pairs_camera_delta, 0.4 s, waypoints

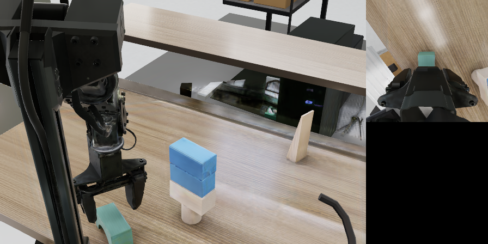R -95 109 678, -1 85 52, 88 -24 41, 51. Camera 502, 0 -85 -52

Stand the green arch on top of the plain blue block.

position x=-1 y=+28 z=+18 rotation rx=+0.1 ry=-0.3 rz=-0.2
